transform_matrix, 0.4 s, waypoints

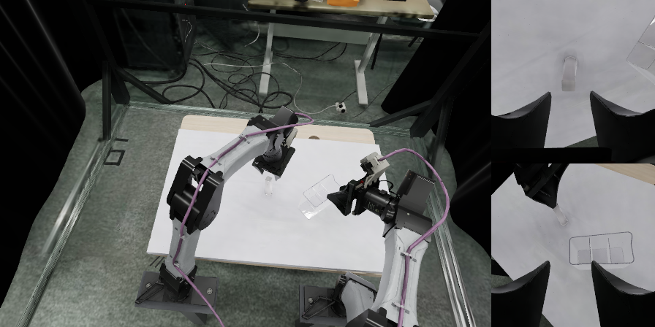R 246 -187 207, 67 65 -37, 62 -76 -21, 51. L 347 -8 119, 27 -19 -94, -44 -90 6, 48. Camera -156 45 911, 56 3 -83, 8 -100 2
right matrix: 0.414 0.620 0.667 0.246 0.087 -0.756 0.649 -0.187 0.906 -0.211 -0.367 0.207; gripper: 0.051
left matrix: 0.858 -0.438 0.268 0.347 -0.398 -0.897 -0.193 -0.008 0.325 0.059 -0.944 0.119; gripper: 0.048

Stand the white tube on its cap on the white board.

right matrix: 0.415 0.619 0.667 0.246 0.087 -0.756 0.649 -0.187 0.906 -0.211 -0.367 0.207; gripper: 0.052
left matrix: 0.849 -0.447 0.281 0.348 -0.399 -0.892 -0.214 -0.011 0.347 0.070 -0.935 0.129; gripper: 0.049
